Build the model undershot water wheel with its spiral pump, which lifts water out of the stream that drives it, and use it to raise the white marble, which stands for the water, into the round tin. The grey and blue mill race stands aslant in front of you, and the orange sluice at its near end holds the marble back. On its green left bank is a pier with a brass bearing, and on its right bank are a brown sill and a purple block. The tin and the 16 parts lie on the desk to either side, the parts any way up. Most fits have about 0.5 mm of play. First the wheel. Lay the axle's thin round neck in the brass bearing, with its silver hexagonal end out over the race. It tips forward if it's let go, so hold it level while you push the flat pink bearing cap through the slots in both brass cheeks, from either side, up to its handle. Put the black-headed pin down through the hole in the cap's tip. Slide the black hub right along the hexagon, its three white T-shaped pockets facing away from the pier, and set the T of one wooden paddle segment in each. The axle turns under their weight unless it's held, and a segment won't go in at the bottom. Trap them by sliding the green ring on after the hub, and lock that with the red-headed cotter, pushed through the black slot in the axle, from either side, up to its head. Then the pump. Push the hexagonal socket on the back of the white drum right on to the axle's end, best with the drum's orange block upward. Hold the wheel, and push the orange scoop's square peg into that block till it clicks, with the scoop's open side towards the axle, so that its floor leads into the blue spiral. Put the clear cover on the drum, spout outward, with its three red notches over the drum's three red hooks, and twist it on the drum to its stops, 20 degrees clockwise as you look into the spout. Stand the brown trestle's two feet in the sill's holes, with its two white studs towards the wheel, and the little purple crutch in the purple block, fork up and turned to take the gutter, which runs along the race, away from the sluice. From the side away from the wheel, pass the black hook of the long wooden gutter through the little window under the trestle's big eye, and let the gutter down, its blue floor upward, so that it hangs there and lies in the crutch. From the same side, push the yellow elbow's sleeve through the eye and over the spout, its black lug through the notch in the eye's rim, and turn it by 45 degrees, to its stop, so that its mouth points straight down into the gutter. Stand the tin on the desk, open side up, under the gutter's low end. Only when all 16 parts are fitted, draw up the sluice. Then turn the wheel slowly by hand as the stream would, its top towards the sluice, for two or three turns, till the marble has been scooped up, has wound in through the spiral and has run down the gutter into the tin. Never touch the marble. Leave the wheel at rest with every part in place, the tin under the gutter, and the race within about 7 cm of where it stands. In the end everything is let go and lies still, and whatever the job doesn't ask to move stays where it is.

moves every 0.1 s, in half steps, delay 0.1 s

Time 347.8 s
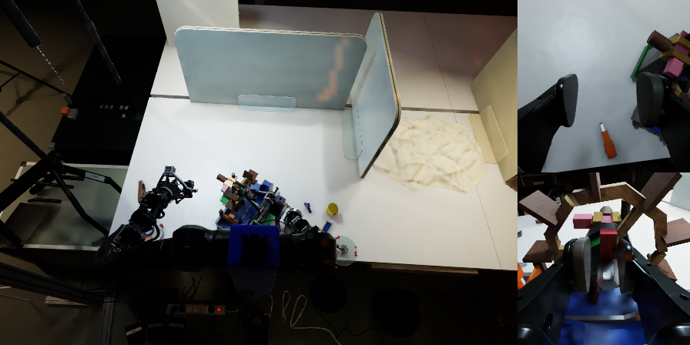C561 R498781381418500557557502582024e563752312 L433767382518575564598482493057e402722300

R615472468472528497500 L420572438472478507500e505504462
R619470466468532497500 L424574438472476505500
R621468466468534495500 L426576434472476505500
R619466466466534495500 L426574436472476505500
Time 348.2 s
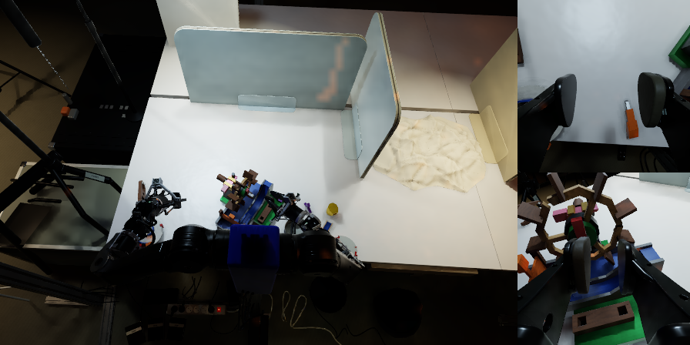C561 R517776378429512570571516569024e576747300 L419779372506584554599487509057e402721295

R617466466466534493500 L426572436472476505500
R617464466466534493500 L426572438474478505500e515524484
R615464466466534493500 L428572436474478505500e520532487
R615464468466532493500 L430570440474474503500
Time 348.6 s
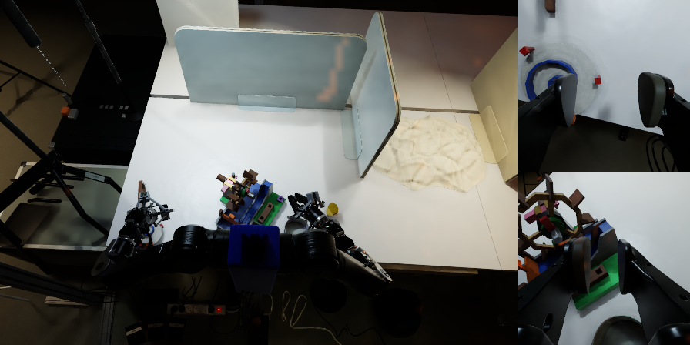C561 R542768372452534581587530540024e590732288 L403794359495593536596495528057e403723293

R613466468468532493500 L444556452480480503500
R613466468468532493500 L455542467486486504500
R593474471470524493500e544392497 L478522485492494502500
R573480476474518493500e528414497 L492508496
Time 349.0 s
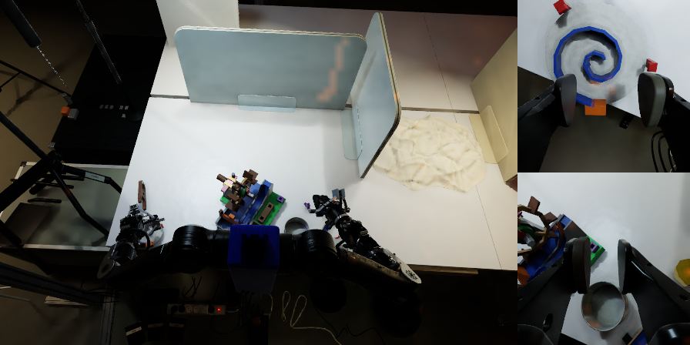C561 R561762369469549581593534515024e599716284 L394802351490596525592500538057e405726292

R539492483486508494500
R514500490494502496500
R500504492
hold
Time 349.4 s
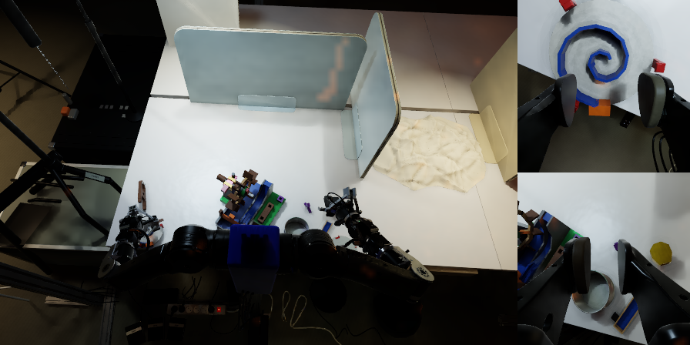C561 R568760366475557578594533506024e602707284 L393803351489596524592501538057e405727293

hold
hold
hold
hold
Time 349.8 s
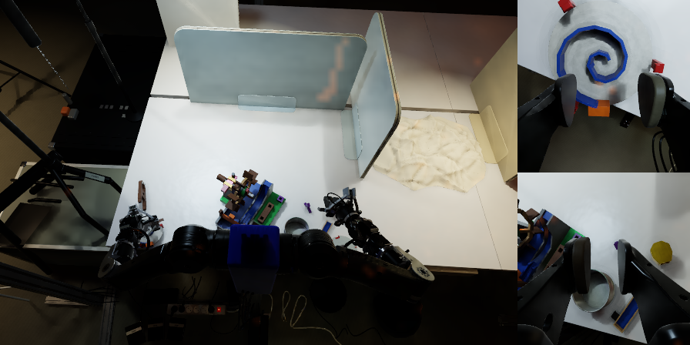C561 R568760366475558578594532506024e602707284 L393803351490597524592500538057e406728294

hold
L498520504
L496538508
L498544508
L500536512
L498528514
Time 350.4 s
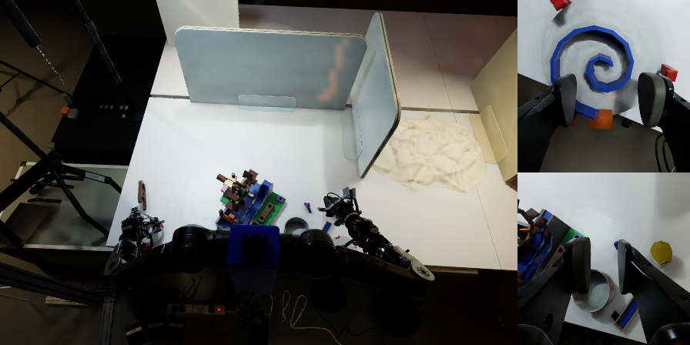C561 R568760366475558578594532506024e602707284 L393810352490597523593501537057e408731296

L498524512
L498514510502498502473
L500506506502498502473
L504502504502500500483
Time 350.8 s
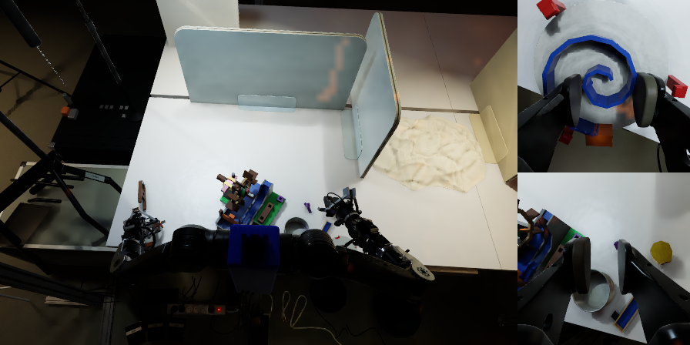C561 R568760366475558578594532506024e602707284 L392813353489597523593502538045e409734298

L504502502502500498487
L504502502502500498487
L504502502502500500487
hold
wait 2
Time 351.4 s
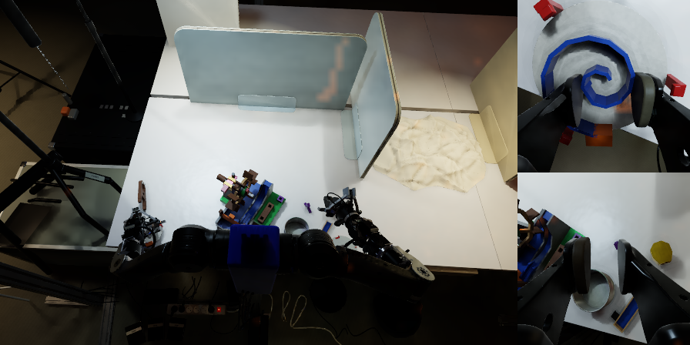C561 R568760366475558578594532506024e602707284 L392813353488596524592502538044e409734298

hold
L504478498
L506454498500502498490
L528450489498520498490
L540454485498534502490
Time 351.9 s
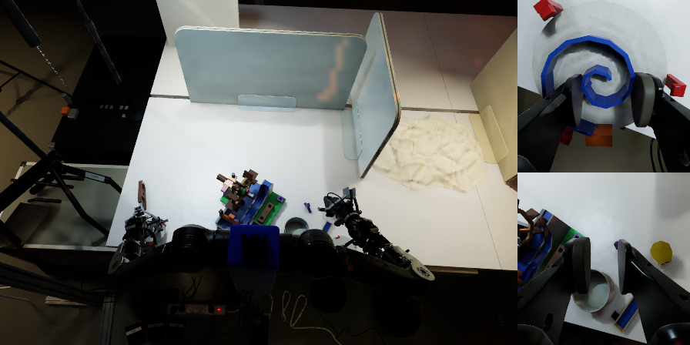C561 R568760366475558578594532506024e602707284 L397808354492596526594499534044e408731295

L573472472496550500490
L591484465496558498490
L599488463496560496490
L601488465498560496490
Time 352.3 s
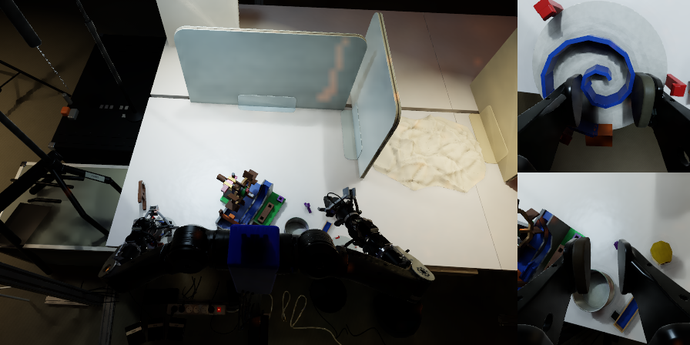C561 R568760366475558578594532506024e602707284 L415804349504597525600496499044e405727292

L599488469498562498490
L601488471498562496490
L603488471498560496490
L603486477500560496490
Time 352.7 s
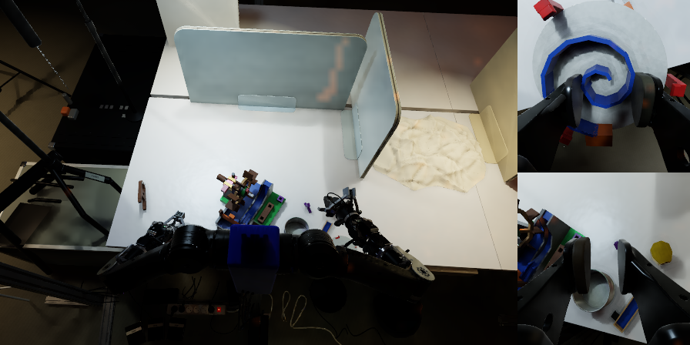C561 R568760366475558578594532506024e602707284 L433803343515597521592493462044e405726291

L607486479500560494490
L607488479500560494490
L606486483502558494490
L608486483502558494490
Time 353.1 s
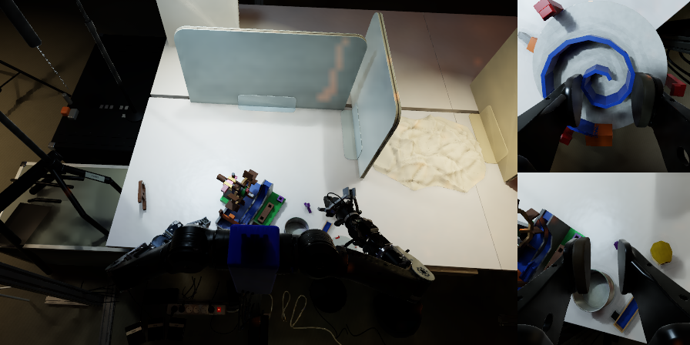C561 R568760366475558578594532506024e602707284 L456802336527596509565489425044e409733295

L608486483502560494490
L610488483502560494490
L610488487504560494490
L610488491504558494490
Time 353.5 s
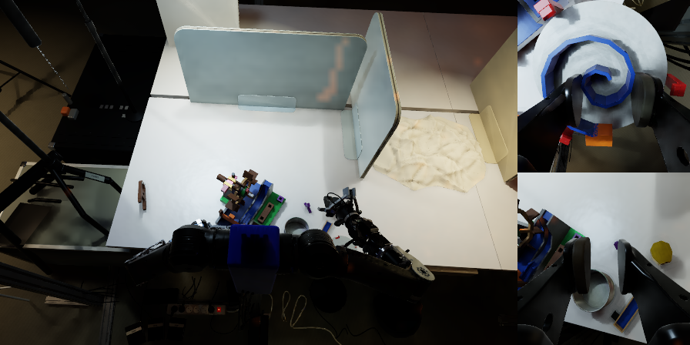C561 R568760366475558578594532506024e602707284 L477800330532595495528486405044e419742302

L606490497506558496490
L604496505508558496490
L593506525514558500490
L585512543520556503490e577512604
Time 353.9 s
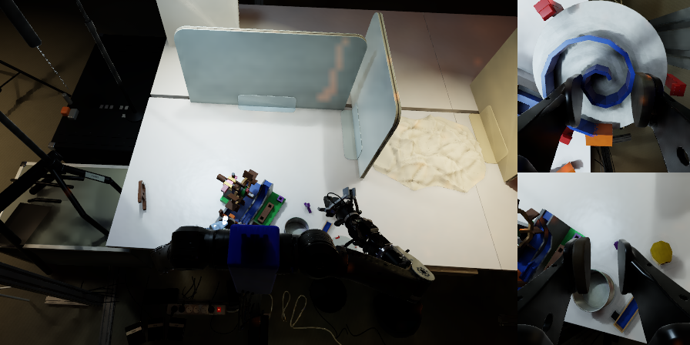C561 R568760366475558578594532506024e602707284 L495799327532594486491488401044e431750312

L564526554524546507490e561496600
L546534563524538507490
L517542545516518506490
L505546522506504502490
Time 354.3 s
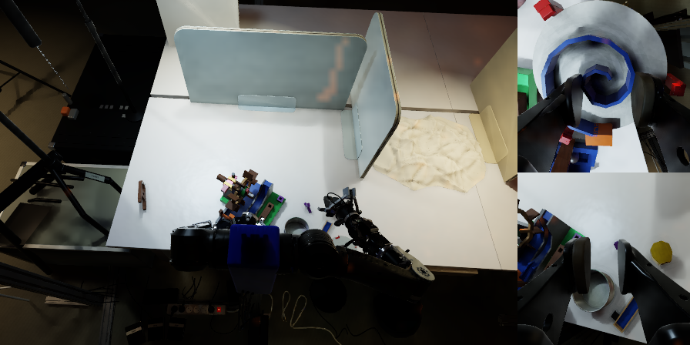C561 R568760366475558578594532506024e602707284 L508806337526596490462501408044e443752326

L492532504
L488514500
L494502500e496496508
L494502502e496496508
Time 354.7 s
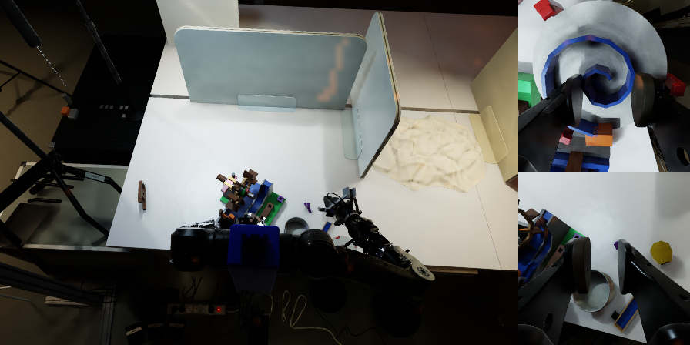C561 R568760366475558578594532506024e602707284 L507810336525596490461500408044e445752327

L492500506
L490500510
L494500508
L494500504
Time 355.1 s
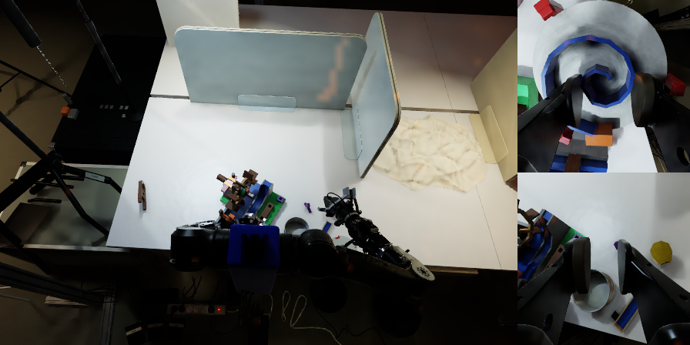C561 R568760366475558578594532506024e602707284 L508810336525596490461500408044e445751327

L496500504
L496502502
hold
hold
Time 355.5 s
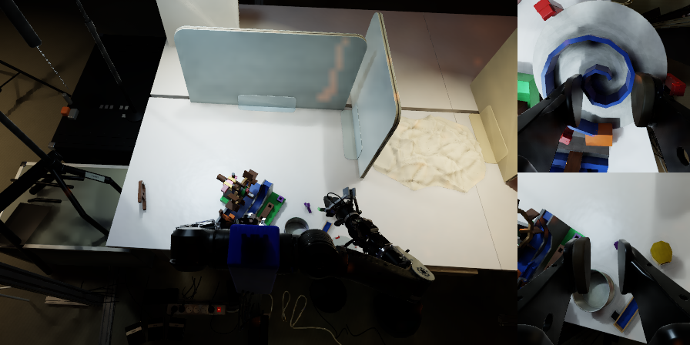C561 R568760366475558578594532506024e602707284 L507810337525596490462501408044e445751328

hold
L500504500
L498504500
L500504500502500500490
L500506500
L500506498
L500506496
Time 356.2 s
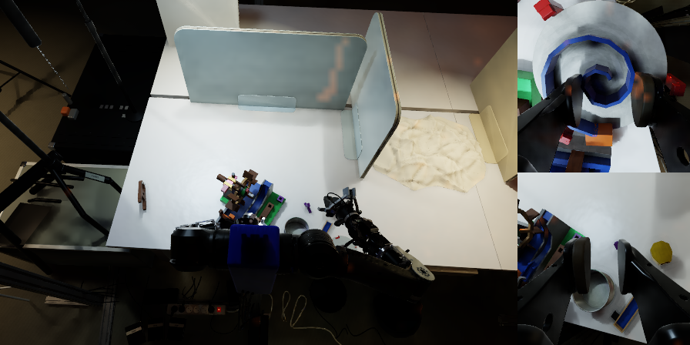C561 R568760366475558578594532506024e602707284 L507810338525597492462502408044e445751328

L500506496
L500506494502502500490
L500506494
L502506494
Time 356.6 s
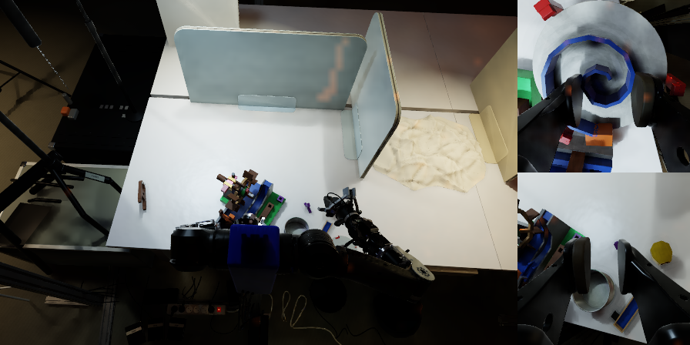C561 R568760366475558578594532506024e602707284 L507811338524597493462503408044e445751328

L502508492
L502508492
L504506492500500500490
L504504494
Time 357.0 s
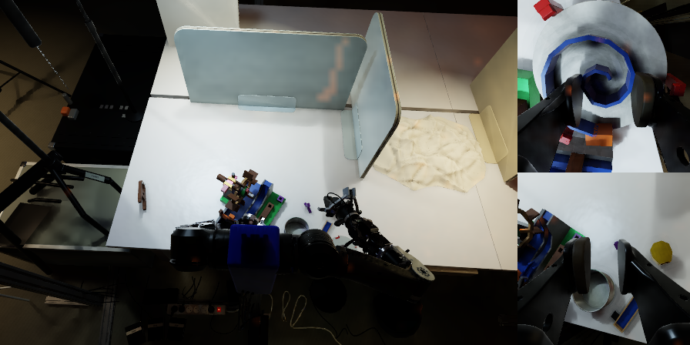C561 R568760366475558578594532506024e602707284 L506812338524597494462504408044e444751327

L502504492
L504502492
L504502492
L504500496
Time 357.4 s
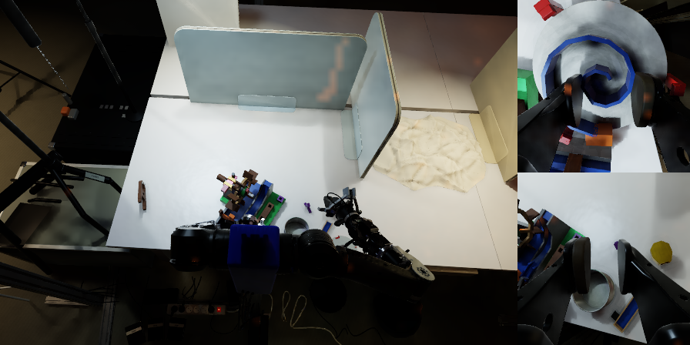C561 R568760366475558578594532506024e602707284 L506813338524597494462504408044e445752327

L502500498
hold
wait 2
L502500498500500500514
L500500500500500500510
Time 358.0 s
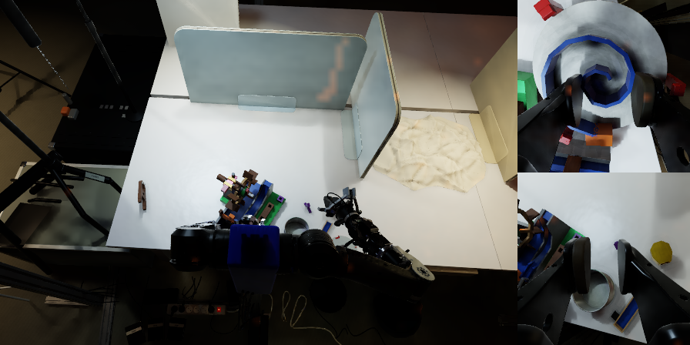C561 R568760366475558578594532506024e602707284 L506813337524597494462503408045e445752327

L500500500500500500507
hold
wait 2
L496490502
L492478502
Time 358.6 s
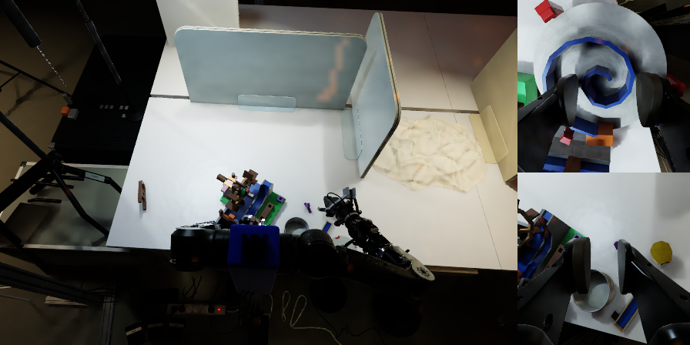C561 R568760366475558578594532506024e602707284 L507812337524597494462503408053e444752327

L494476504
L488476508
L488472510
L488468512
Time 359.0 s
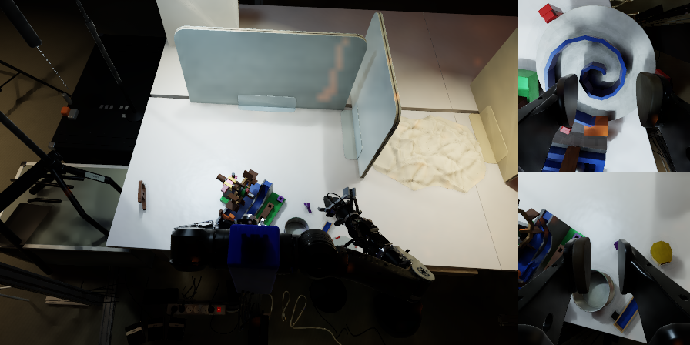C561 R568760366475558578594532506024e602707284 L506808336524597492461502408053e443751327

L492478512
L494490510
L496498506
L496500506
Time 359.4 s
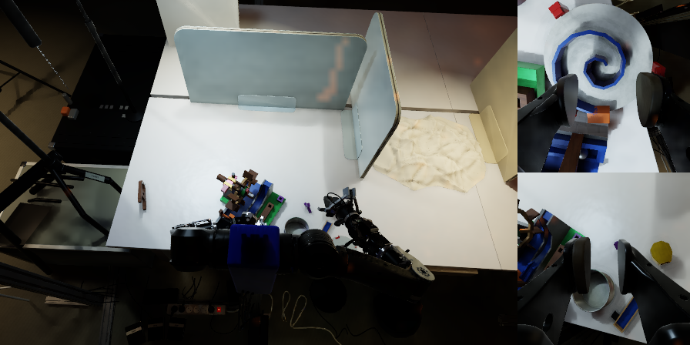C561 R568760366475558578594532506024e602707284 L505805337525597493461503408053e442750328

L496500506
L496498506
L496498504
L498500504
hold
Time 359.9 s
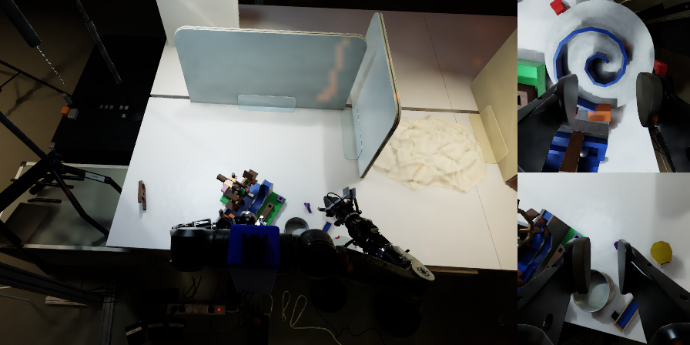C561 R568760366475558578594532506024e602707284 L505805338524597493462503408053e442750328

hold
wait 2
R480516491496488492533 L486482504500492498500
R457530481490478484533 L470462511502484494500
R429544470483464477521e495534522 L447440524504474492500
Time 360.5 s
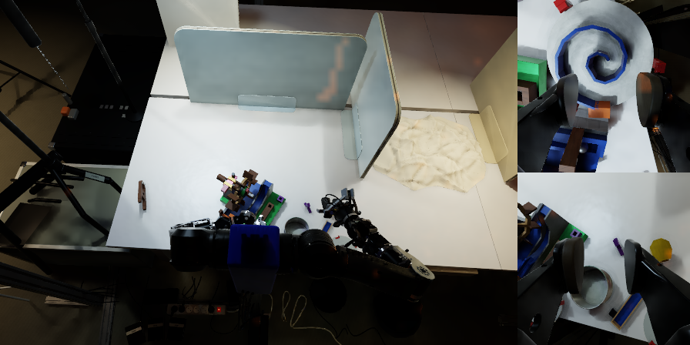C561 R565764363473563573595527511053e602709285 L503801339527596495466504406053e437748327

R413546471481456473500e487556526 L429426528502466490500
R403546471481454475500 L419424539504458488500e402444489
R401544475483452475500 L413428545506452486500e399436483
R399544479483454475500 L410436553506448486500
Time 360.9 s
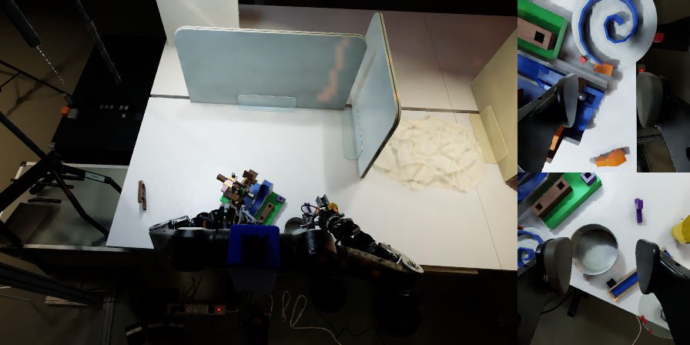C561 R551775355469579554593512536056e600717290 L492789344535594502490506401053e425742325

R395546477483454475500 L410442555506446486500
R391544477483452477500 L414454553506444486500
R389546473481450475500 L417462547504446486500
R391548473481450475500 L419472545502446486500
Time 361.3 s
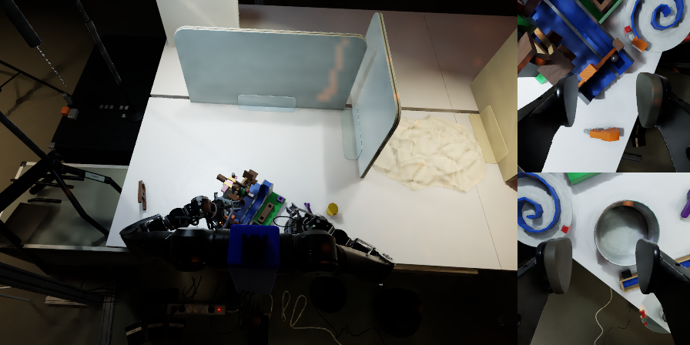C561 R535785347475592531578500563056e590734300 L478777355543588520528508404053e410730319

R393552473479452475500 L421478546502444484500
R395552471479452473500 L423482546502444484500
R395552471479450473500 L421486546502444486500
R407542477483458477500e398532569 L423484546502446486500
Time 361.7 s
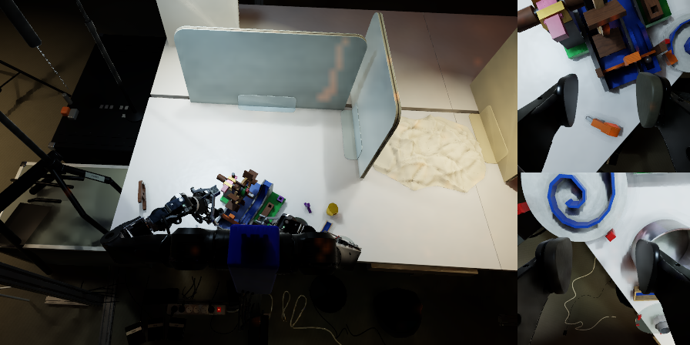C561 R515798338491599506549499587056e570748313 L463770366543581541566502425053e402721311

R423534482487466480500e412520557 L423484546502446486500
R458516497496480490500 L425484546502446486500
R480504505500492498500 L425484546502444484500
R496500506 L427482546502446484500
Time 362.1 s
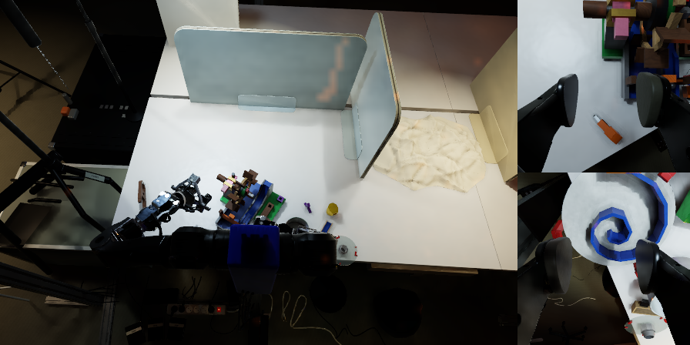C561 R506802336498600500536500593056e558752320 L450766376535575556589492455053e399716307

L427482546502446486500
L439486540502456488500e506516486
L453490531504466490500e510526488
L478500513500480492500
